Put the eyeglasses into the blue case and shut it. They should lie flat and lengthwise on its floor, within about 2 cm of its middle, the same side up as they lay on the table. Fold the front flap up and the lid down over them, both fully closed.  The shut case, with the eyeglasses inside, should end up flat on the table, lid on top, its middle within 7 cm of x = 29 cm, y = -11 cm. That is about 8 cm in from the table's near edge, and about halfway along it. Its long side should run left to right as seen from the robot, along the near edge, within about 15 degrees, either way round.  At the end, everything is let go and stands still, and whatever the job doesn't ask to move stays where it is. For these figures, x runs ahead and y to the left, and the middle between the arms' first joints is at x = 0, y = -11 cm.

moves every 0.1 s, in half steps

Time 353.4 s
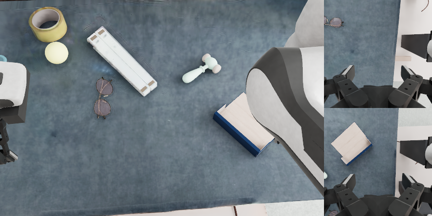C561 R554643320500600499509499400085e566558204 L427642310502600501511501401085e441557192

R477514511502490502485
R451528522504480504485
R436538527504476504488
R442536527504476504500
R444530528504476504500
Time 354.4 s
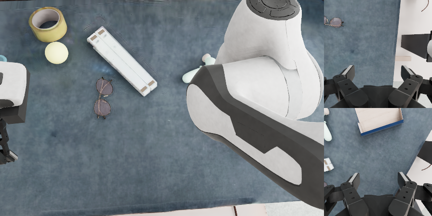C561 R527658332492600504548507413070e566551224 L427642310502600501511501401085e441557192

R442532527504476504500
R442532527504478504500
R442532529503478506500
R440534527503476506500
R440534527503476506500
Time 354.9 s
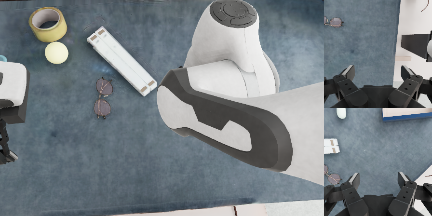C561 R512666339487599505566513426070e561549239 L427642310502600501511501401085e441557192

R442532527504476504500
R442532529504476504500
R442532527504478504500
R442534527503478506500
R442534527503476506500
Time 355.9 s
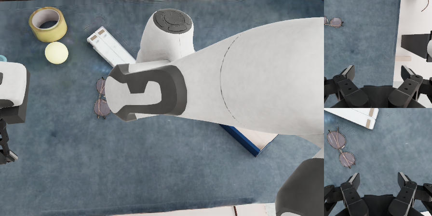C561 R483683352477597504590523462070e544556267 L427642310502600501511501401085e441557192

R440532529503476506500
R440534527504476504500
R442534527501476506500
R442532529504476504500
R445530526503478506500
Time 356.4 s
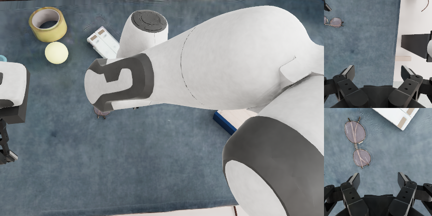C561 R468691359473596502595527484070e537563279 L427642310502600501511501401085e441557192

R466520516502488504500
R476516513502490502500
R476512513502488502500
R468518514502488502500
R474518513500490502500
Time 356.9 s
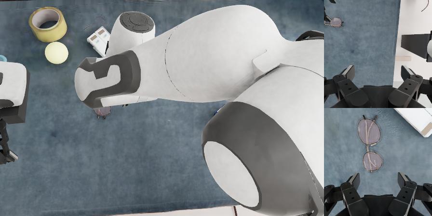C561 R460696362470595500595530494070e534568285 L427642310502600501511501401085e441557192

R491508509
R489504505500496500500
R490506503500496500500
R485510504500494502500
R487510507
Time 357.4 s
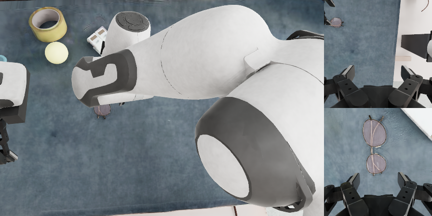C561 R458698364469595500595531498070e532571287 L427642310502600501511501401085e441557192

R489508507500496502500
R487508505500494500500
R492506503
R498502502
hold
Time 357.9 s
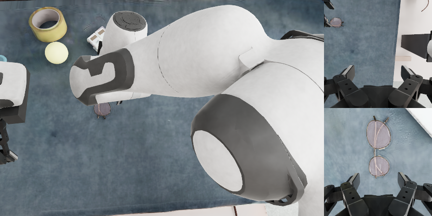C561 R456699364469595499595531501070e532573289 L427642310502600501511501401085e441557192

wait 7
R494518501
R488536501
R488532503
R487526505
R490516503
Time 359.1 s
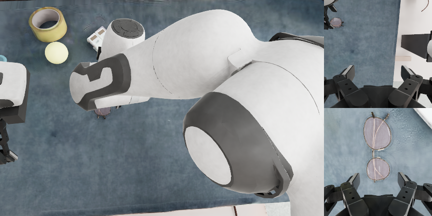C561 R454704364469595499595531501070e530576291 L427642310502600501511501401085e441557192

R490524501
R490522501
R492516503
R494510503
R494516503
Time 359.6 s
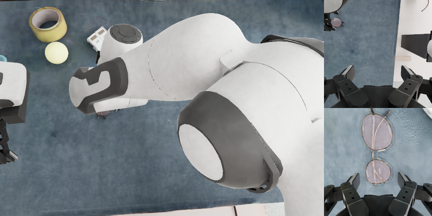C561 R453709364470595498595530501070e528579293 L427642310502600501511501401085e441557192

R492518503
R490516503
R492512501
R496506502
hold
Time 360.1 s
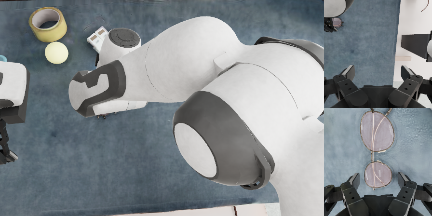C561 R452712364469595499595531501070e527581294 L427642310502600501511501401085e441557192

hold
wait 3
R498502500502500500460
R498500500502500500460
R500500500500500500460
R502500500500500500460
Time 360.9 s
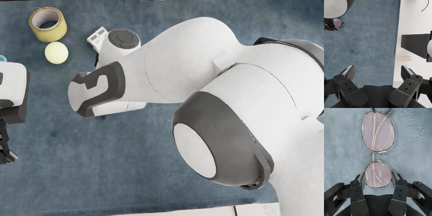C561 R451712364469595499595531501047e527581294 L427642310502600501511501401085e441557192

R502500500500500500460
R500500500500500500460
R500500500500500500460
R500500500500500500460
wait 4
R500468500
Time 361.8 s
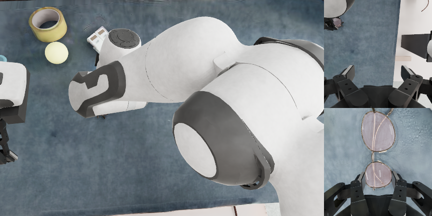C561 R452712365469595499595531501046e527581294 L427642310502600501511501401085e441557192

R500436500
R533420492500494500490
R566434486498488500490
R586476486498488500490
R576494489500488502490
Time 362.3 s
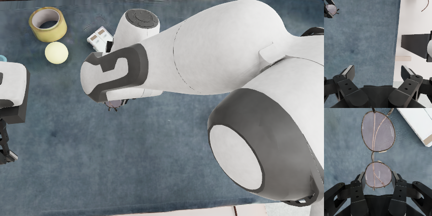C561 R464698363470595497595531508046e537569288 L427642310502600501511501401085e441557192

R564502485500488502490
R566500486500488500490
R572496490500488500490
R570498488500488502490
R570498486500488502490
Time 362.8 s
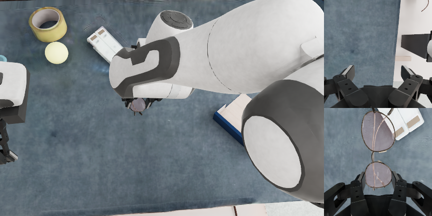C561 R482698360470595493593531519046e544565285 L427642310502600501511501401085e441557192

R570498486500488500490
R568496486500488500490
R566498488500488502490
R570498488500488502490
R570498488500488500490
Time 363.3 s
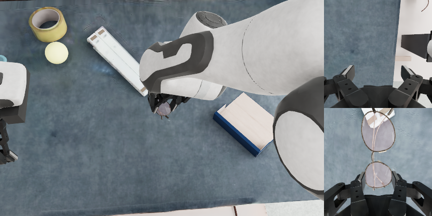C561 R500698357471595490591531529046e551561282 L427642310502600501511501401085e441557192

R568496486500488500490
R568498486500488500490
R572498488500488502490
R572498488500488502490
R570498488500488500490
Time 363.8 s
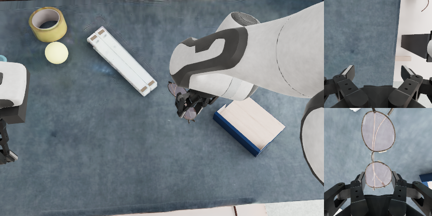C561 R517698354471595487587531538046e556559278 L427642310502600501511501401085e441557192

R568498488500488500490
R570498488498486500490
R572498488498486500490
R572498488500488500490
R570498488500488500490
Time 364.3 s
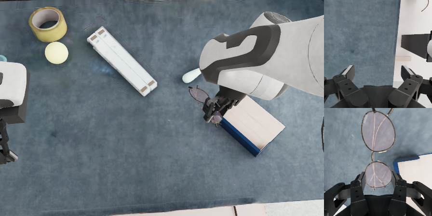C561 R537698351473595484581531549046e561557275 L427642310502600501511501401085e441557192

R572498486500488500490
R572498490500488500490
R572498488500488500490
R570498486500488500490
R566498490500488500490
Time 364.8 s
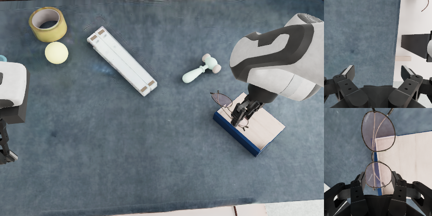C561 R555698348475595481576531558046e565557274 L427642310502600501511501401085e441557192

R539498493500492500490
R531500496500494500490
R529498495500494500490
R539498495498494500490
R533498496
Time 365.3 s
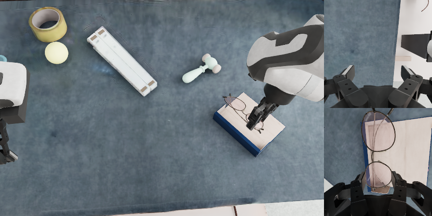C561 R564698346477595479572531562046e567556273 L427642310502600501511501401085e441557192

R516498500500496500490
R512500499
R514500498
R519500496500498500490
R517500496500496500490
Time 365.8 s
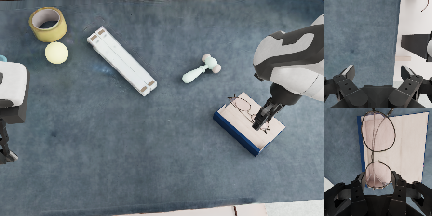C561 R568698346477595479571531563046e568556273 L427642310502600501511501401085e441557192

R516500498
R516500498500496500490
R510500499
hold
hold
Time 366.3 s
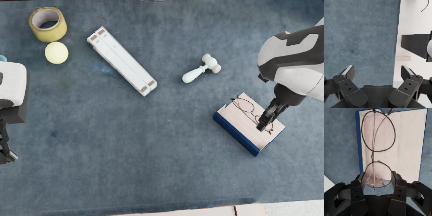C561 R570698345477595479570531565046e568556273 L427642310502600501511501401085e441557192

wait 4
R500518498
R498536498
R498530500
R498526500
R496516500
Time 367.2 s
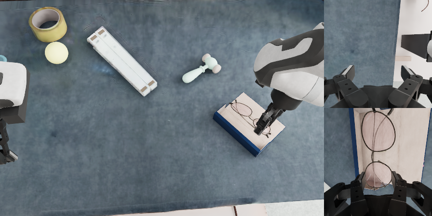C561 R570704345478595478570531565046e569559277 L427642310502600501511501401085e441557192

R496526498
R496520500502498500490
R498514502
R498510500
R498514498
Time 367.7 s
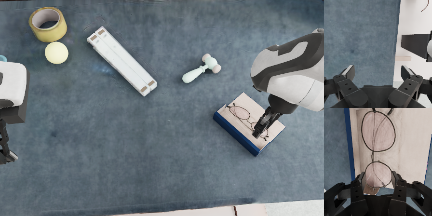C561 R569708345478595478569531565046e570560280 L427642310502600501511501401085e441557192

R498516500
R498514500
R498512500
R498508502
hold
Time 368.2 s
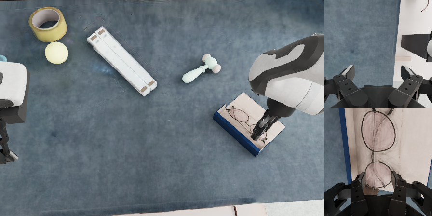C561 R569711344478595478569531566046e570562282 L427642310502600501511501401085e441557192

hold
hold
hold
R498500500500498500516
R500500500500498500516
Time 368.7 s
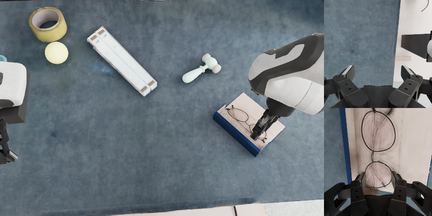C561 R569711345478595479569531566049e570562282 L427642310502600501511501401085e441557192

R500500498500500500516
R502500498500500500510
hold
hold
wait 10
R507468507
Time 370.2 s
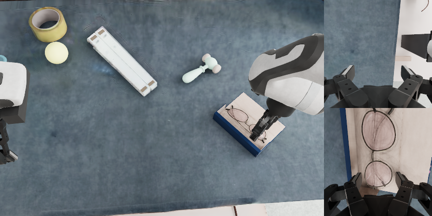C561 R569711345478595479568531566062e570561282 L427642310502600501511501401085e441557192

R514436516
R514434532507512491500
R509464541512524481500
R497504542515526476500
R495512540515526476500
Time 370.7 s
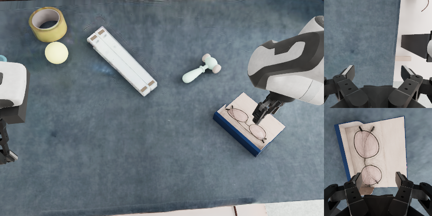C561 R571701354488599490581516557062e567558276 L427642310502600501511501401085e441557192

R501508542515526476500
R501510540515526476500
R499508524508552485500
R501506508503578494500
R506500499500584500500
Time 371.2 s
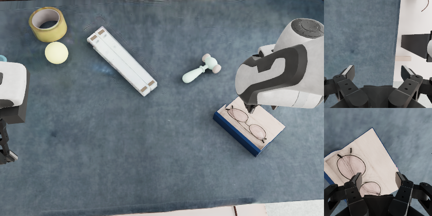C561 R571702360500600500599501512062e564558278 L427642310502600501511501401085e441557192

R502498502500582500500
R496500502500582500500
R498500500500584500500
R500500500500584500500
R498500500498584500500
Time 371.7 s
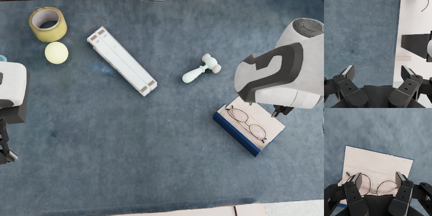C561 R571702360499600500583501444062e562558278 L427642310502600501511501401085e441557192

R498530500500554500500
R496556500500522498500
R500554502500508500500
R492538497
R485520494
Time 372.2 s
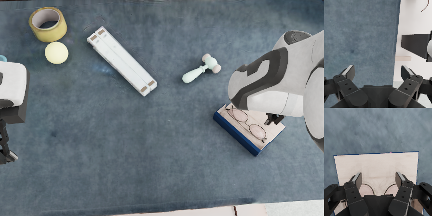C561 R570711359499600499566500425062e561562284 L427642310502600501511501401085e441557192

R489520491
R487514488
R485500488
R480496484
R487500490
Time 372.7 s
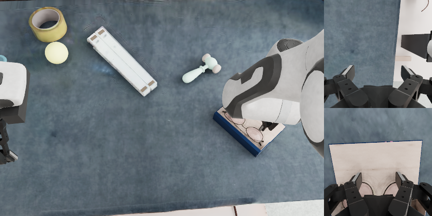C561 R566713355499600500566500425062e560562284 L427642310502600501511501401085e441557192

R493502495
R493502493
R489502491
R487500490
R489500491
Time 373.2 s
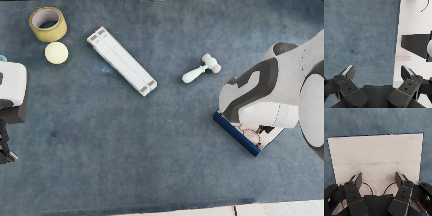C561 R564713354499600500566500425062e559562283 L427642310502600501511501401085e441557192

R493500493
R496500498
hold
hold
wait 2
R507474507500500498460
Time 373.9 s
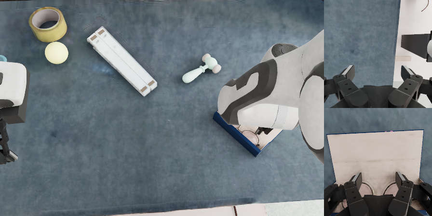C561 R564713353499600500566500425060e559561281 L427642310502600501511501401085e441557192

R514448514500500498460
R518424488500500500460
R515422457498498502469
R514456431500498500478
R515484437500498500488
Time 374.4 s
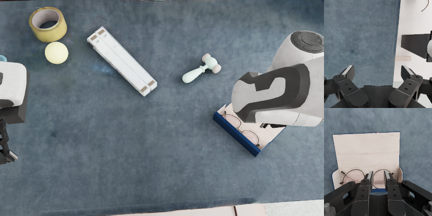C561 R567698346499600500567500426019e562553265 L427642310502600501511501401085e441557192

R516506448
R514502463
R509494479
R506496481
R506500481
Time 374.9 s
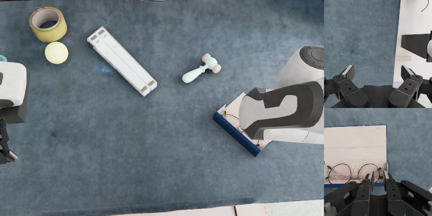C561 R570698338499600500567500426018e563551259 L427642310502600501511501401085e441557192

R507500479
R506496483
R504498486
R506500487
R506500487500498500500
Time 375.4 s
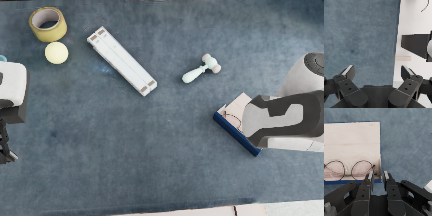C561 R571698334499600499567500426018e564551256 L427642310502600501511501401085e441557192

R506498487
R503498494
hold
hold
hold
R502516500
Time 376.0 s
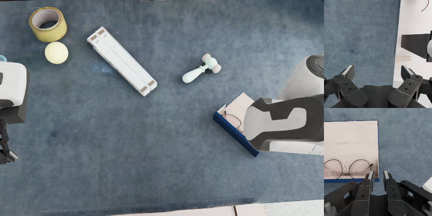C561 R571698333499600500568500426018e564551256 L427642310502600501511501401085e441557192

R502528500
R500534502
R498520502
R498512504
R498512502
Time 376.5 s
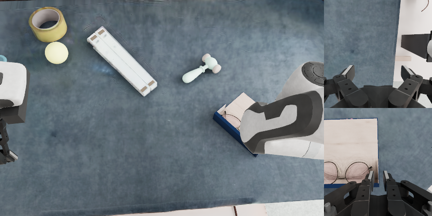C561 R571703333499600499568500426018e563552262 L427642310502600501511501401085e441557192

R498518502
R498518502
R498514502
R500514502
R498510502
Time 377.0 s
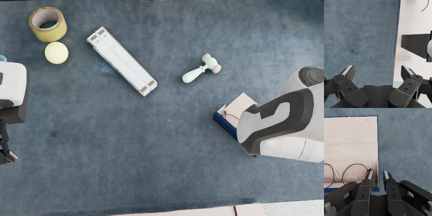C561 R571707333500600499568500426018e563553266 L427642310502600501511501401085e441557192

R498504502
hold
hold
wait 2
R500500498500500500482 L516520514496486504475
R500500498500500500482 L533540528491472507475
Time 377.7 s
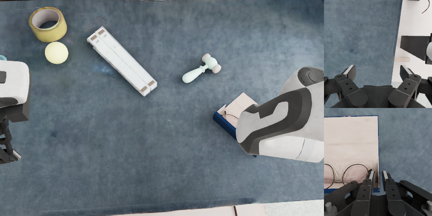C561 R571708333499600500568500426010e563553266 L429644311500600499518499402077e441556195

R500500498500500500485 L533538530491480507479
R500470500500498500494 L529534530491480507488
R500440500 L527530527491472507500
R500442498 L529532524491480507500
R475462487500488500500 L531534530493480505500
